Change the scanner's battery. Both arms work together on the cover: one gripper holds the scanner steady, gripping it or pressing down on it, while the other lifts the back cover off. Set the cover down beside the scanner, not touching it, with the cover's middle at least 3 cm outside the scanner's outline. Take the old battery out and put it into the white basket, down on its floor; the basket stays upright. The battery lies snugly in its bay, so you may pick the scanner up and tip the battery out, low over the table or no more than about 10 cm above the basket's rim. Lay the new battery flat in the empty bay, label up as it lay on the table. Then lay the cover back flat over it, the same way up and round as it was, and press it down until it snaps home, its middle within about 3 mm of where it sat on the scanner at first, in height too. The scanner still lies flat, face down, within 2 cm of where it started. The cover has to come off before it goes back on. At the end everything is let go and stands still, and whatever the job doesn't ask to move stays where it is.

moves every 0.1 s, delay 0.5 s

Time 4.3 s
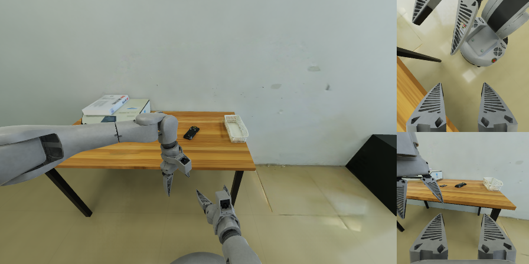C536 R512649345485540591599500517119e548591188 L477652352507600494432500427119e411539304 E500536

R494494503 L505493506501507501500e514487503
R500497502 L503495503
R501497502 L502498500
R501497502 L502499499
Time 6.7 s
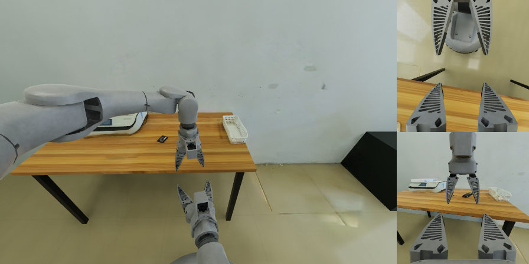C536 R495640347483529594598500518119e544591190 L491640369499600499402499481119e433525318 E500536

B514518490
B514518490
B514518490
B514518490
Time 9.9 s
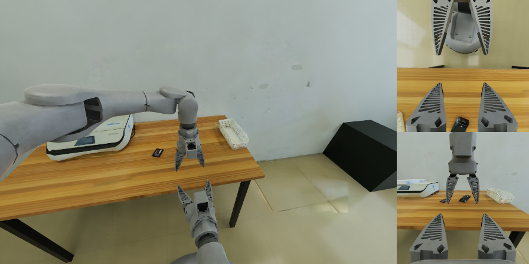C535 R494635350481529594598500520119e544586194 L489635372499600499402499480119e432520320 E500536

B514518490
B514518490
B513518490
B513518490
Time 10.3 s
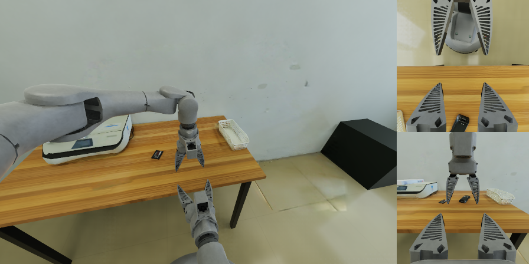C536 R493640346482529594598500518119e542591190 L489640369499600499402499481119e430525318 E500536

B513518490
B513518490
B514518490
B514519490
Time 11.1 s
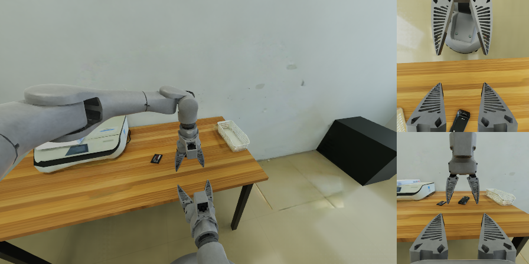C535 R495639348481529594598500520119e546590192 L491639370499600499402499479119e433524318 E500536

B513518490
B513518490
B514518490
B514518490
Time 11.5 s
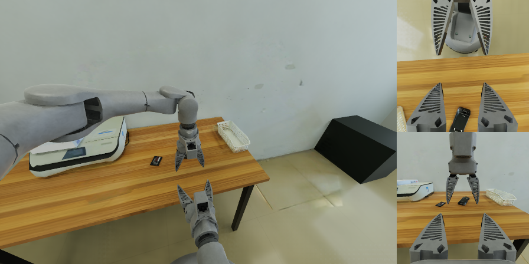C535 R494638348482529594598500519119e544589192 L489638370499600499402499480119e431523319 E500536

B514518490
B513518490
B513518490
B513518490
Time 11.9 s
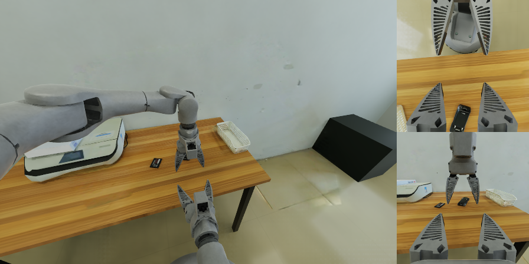C535 R495639349481529594598500520119e546590193 L490639371499600499402499479119e433524319 E500536

B513518490
B513518490
B513519490
B513519490
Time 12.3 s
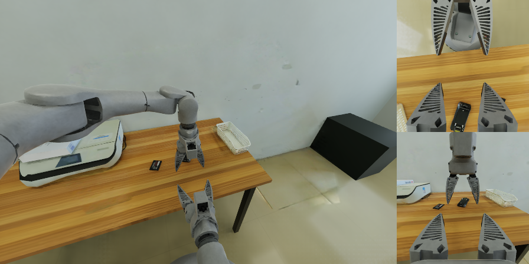C536 R495639347482529594598500519119e544590191 L490639370499600499402499480119e432524318 E500536

B514519490
B514518490
B514518490
B513518490
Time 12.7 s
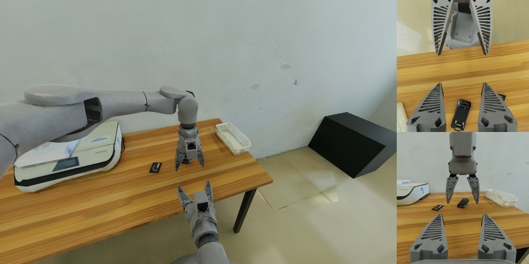C536 R495641347481529594598500520119e546592192 L490641370499600499402499479119e433526318 E500536

B513518490
B513518490
B513518490
B513518490
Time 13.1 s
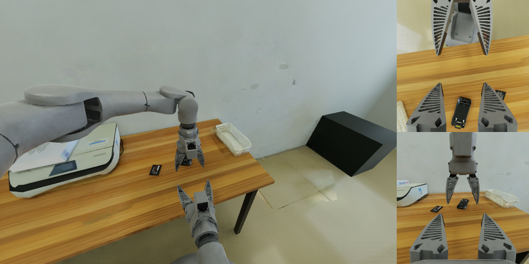C536 R496640347481529594598500520119e546591191 L491640369499600499402499480119e433525317 E500536

B513518490
B513518490
B513519490
B513519490
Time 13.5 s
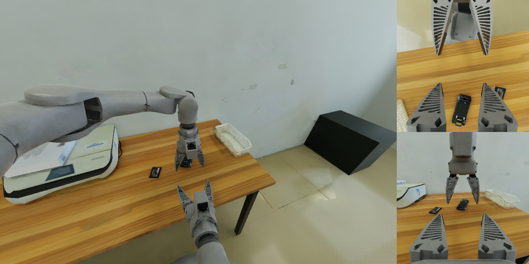C536 R491640348482529594598500519119e541591192 L487640370499600499402499480119e429525319 E500536

B513519490
B513518490
B513518490
B513518490
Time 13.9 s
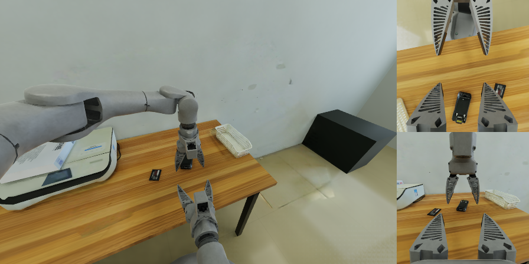C535 R496639347482529594598500519119e545590191 L491639370499600499402499480119e433524318 E500536

B513518490
B513518490
B513518490
B513518490
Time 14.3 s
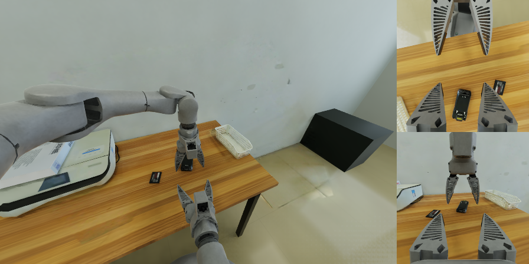C536 R495641347481529594598500520119e546592191 L491641369499600499402499480119e433526318 E500536

B513518490
B513518490
B513518490
B513518490
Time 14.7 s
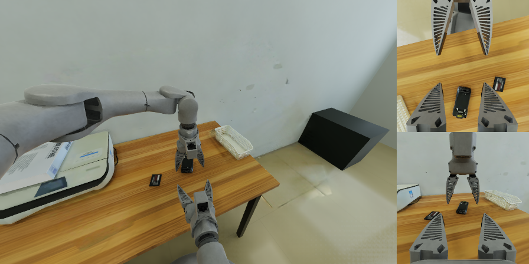C536 R493639348481529594598500520119e544590193 L489639370499600499402499480119e431524319 E500536

B513519490
B513519490
B513519490
B513518490
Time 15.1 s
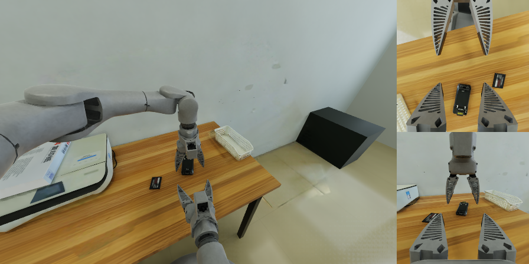C536 R496640348481529594598500520119e548592193 L491641370499600499402499479119e434526318 E500536

B513518490
B513518490
B513518490
B513518490
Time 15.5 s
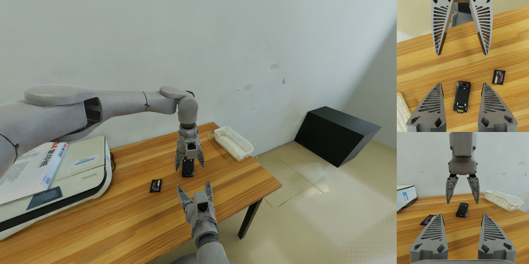C536 R496642345481529594598500519119e547593190 L492642367499600499402499480119e434527316 E500536

B513518490
B513518490
B513518490
B513518490
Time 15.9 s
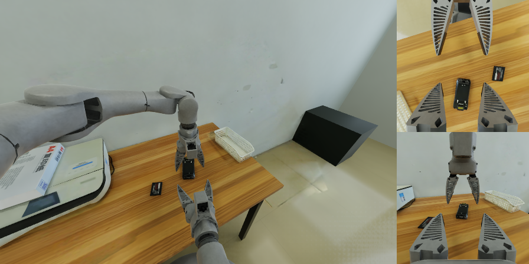C536 R493641346482529594598500519119e542592190 L489641368499600499402499480119e430526317 E500536

B513518490
B513518490
B513519490
B513519490
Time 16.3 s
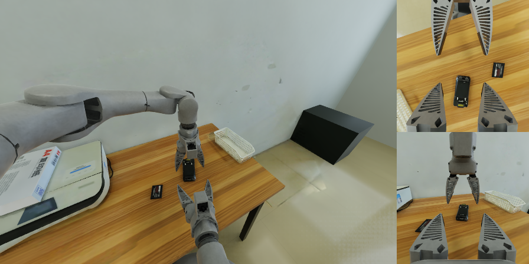C536 R496642346483529594598500518119e544593189 L492642368499600499402499481119e433527317 E500536

B513519490
B513518490
B513518490
B513518490
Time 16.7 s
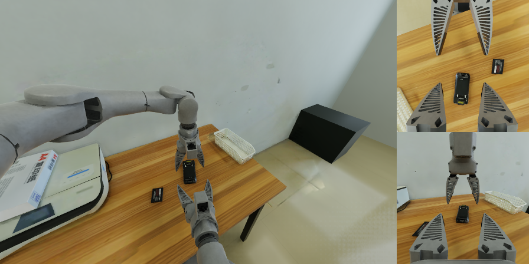C535 R497639350481529594598500520119e548590195 L492639372499600499402499479119e435524320 E500536

B509514493
B506511496
B503507498
hold
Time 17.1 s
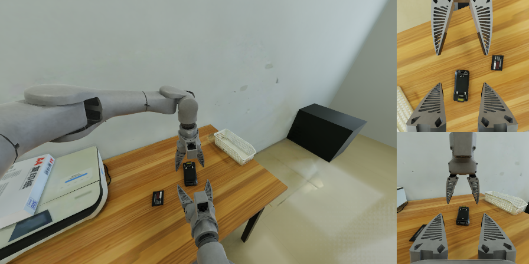C536 R494641346482529594598500519119e544592190 L490641368499600499402499480119e432526317 E500536

hold
hold
hold
R499510510500502499484 L502511506500503500474
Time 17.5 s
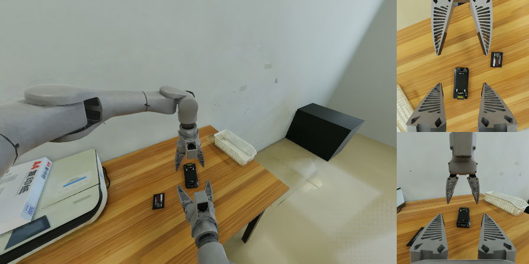C535 R494640351482529594598500519119e544591194 L490640373499600499402499480119e432525321 E500536

R499520521500503499484 L503522512500505500474
R499524524500503500479 L502528509500503500484
R498525521500503501488 L502527505e522503503
R498525513501502500493 L500527502500501500495e520501502
R499525508 L503519505
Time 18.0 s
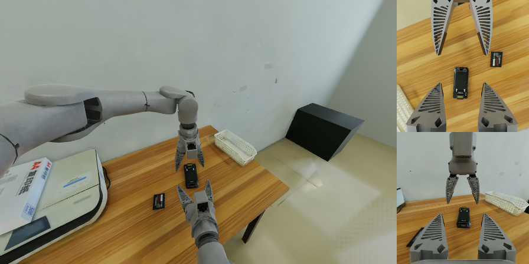C535 R494641349482529594598500519114e544592193 L490641371500600499402499480111e433526319 E500536

R500527504 L502511502
R501527502 L499506499
R501516501e506506509 L499502500
R501504501e506504504 L499502500e505496500
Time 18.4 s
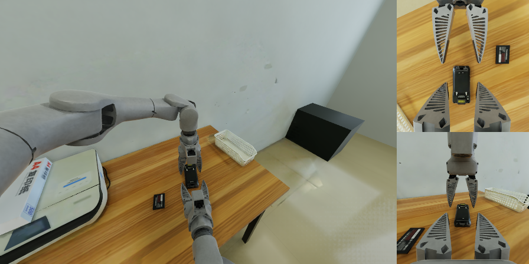C535 R493651356485529595599499516087e540596202 L490652374499600499401499484086e440529320 E500536

L498502500e505496500
L501497503
hold
hold
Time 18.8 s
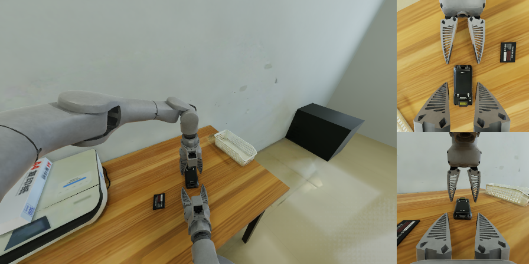C535 R493662357486529595599499515087e540599207 L491655374500600500401500484085e443530320 E500536

hold
hold
hold
hold
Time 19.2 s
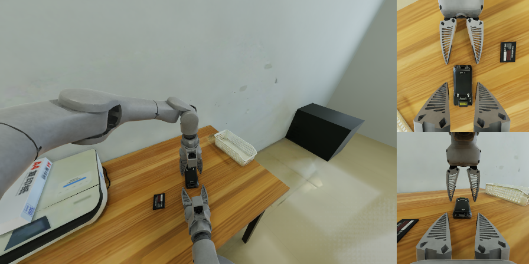C535 R493662358486529595599498515087e541599208 L491656374500600500401500485085e444529320 E500536

hold
R499503505 L500503500
R498506511 L500505500
R498506514500500501494 L500507500500500500493
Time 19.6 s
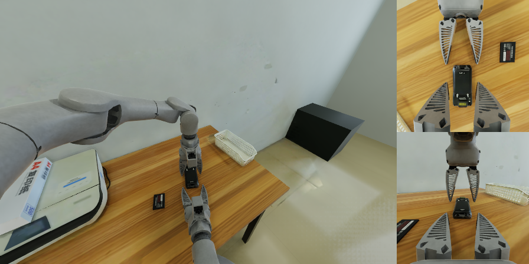C535 R493662358486529595599499515087e541599208 L490656374500600500401500485085e444529320 E500536

R499504514500500501494 L499508499499500501493
R498502511 L498508499499500501493e510500500
R499502508 L499508497e508499500
R500501504 L502502500
R500500502e504502503
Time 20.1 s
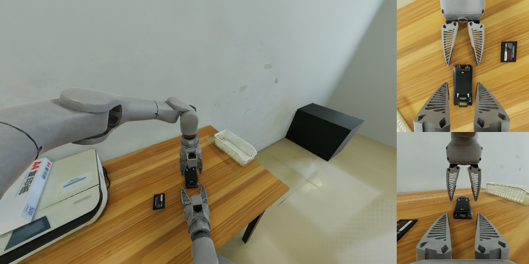C535 R492664360486529595599499515086e541600211 L491656375500600500401500484082e445529321 E500536

R500501501500500500460e505503502 L500502498
R500501501500500500460 L500505497
R501501500500500500460 L500507497
R500501499500500500460 L499508497
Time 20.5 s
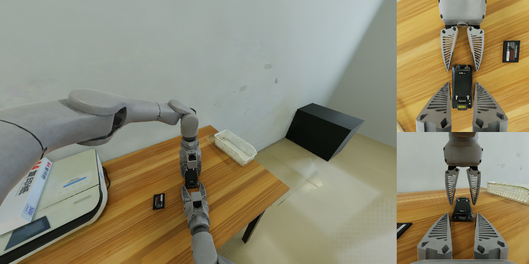C535 R492665364486529595599499515081e540601214 L490659375499600499401499483073e447530321 E500536

R500501499500500500460 L498506497
L498503497
L498502497500501501460
L498502497500501501460
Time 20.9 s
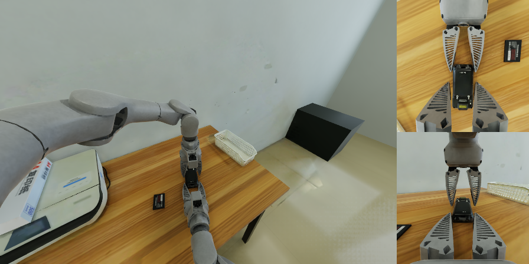C535 R492665364486528595599500515067e541602215 L491660375500600499401500483073e448530321 E500536

L500502498500501500460
L500502498500501500460
L500501498500501500460
L500501498
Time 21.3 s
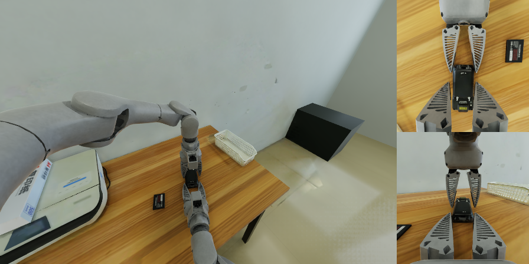C535 R492665364486528595599500515067e541602215 L491661375500600499401500483065e449531321 E500536

L500502498
L500501498
hold
hold
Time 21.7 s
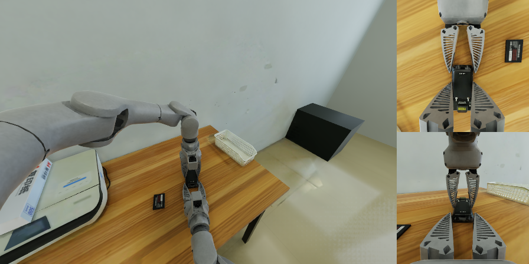C535 R492665364486528595599500515067e541602215 L490661375500600499401500483056e448531321 E500536

L500501499
L500501498
L500501498
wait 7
L500499499
L500496499
L498486498
L496477498
R502502500 L480482496
R503501501 L460492496
R503501501 L450499496
R503501501 L452500496e466489493
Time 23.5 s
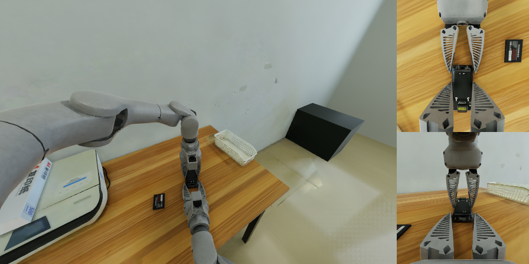C535 R492664364485528595599500515067e541602215 L490660375499600500401499484056e447530320 E500536

R503501501 L457505495e472494493
R502501501 L462507496
R502501501 L476516497
R503501501 L490523498
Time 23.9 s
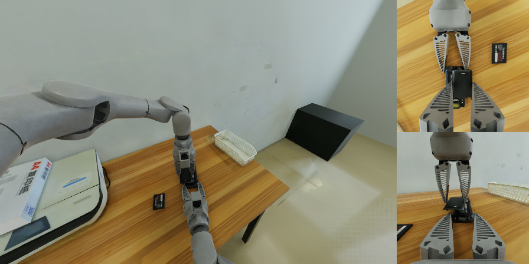C535 R491665364485528595599500516067e541602215 L481656372500600499401500485056e437525320 E500536

R502501501 L497520497
R502501501 L498514497
R502501501 L498507499500500500518
R502501501 L498503498500501501518
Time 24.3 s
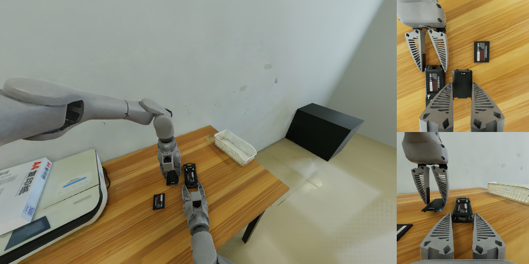C535 R491665364485528595599500516067e541602215 L465658371500600500401500484056e427524317 E500536

R502501501 L498501498499501501516
R502501501
R502501501 L498501499
R502501501 L499501498
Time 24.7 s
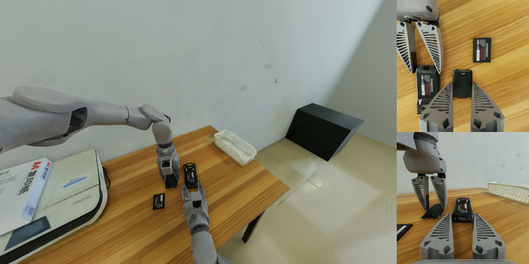C535 R491665364485528595599500516067e541602215 L464664371500600500401500484056e428527318 E500536

R502501500
R502501501
R502501501
R502501501
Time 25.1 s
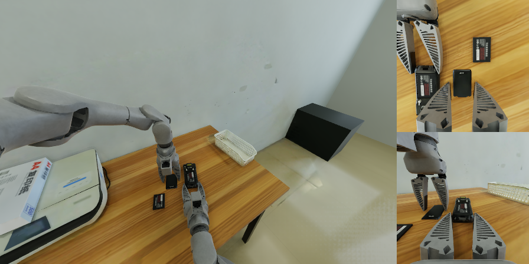C535 R491665364485528595599500516067e541602215 L464665371500600500401500484071e428528318 E500536

R502501501
R502501500
R502501501
R502501501
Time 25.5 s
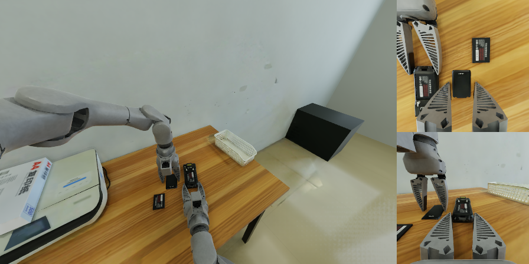C535 R491665364485528595599500516067e541602215 L463665370499600499401499485071e428527318 E500536

R502501501
R502501501
R502501501
R502501500
R502501501
R502501501
R506489503 L500485499
R510478506 L499471498
R521465515502500500490 L492472482501499500500
R531461523503499501490 L485482465
R536459526504498501490 L479491453501497500508
R535459526504498501490 L477495452502497500508
R536462527504498500490 L481503461502498500506
R537462529505498500490 L486509471
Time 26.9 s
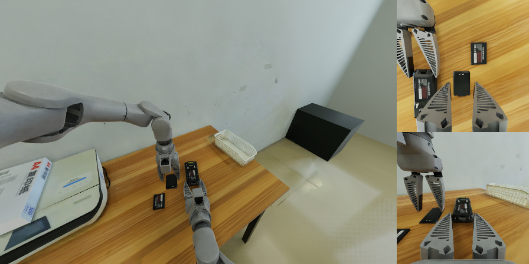C535 R494660366485529595599500515067e542602214 L463659368499600498401499485071e424524316 E500536

R540467533507497493490 L492507487
R541473535509495485490 L498502498
R544480536510495481490 L500500503
R546485537511495480490 L500500503
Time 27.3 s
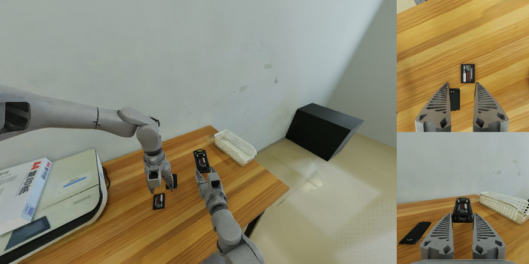C535 R508646376483525595598500518066e549604215 L457657348499600498401499483078e408519307 E500536

R544484537511494481490 L500500502
R544483537511494481490
R545482538511495481490
R545483538511495481490
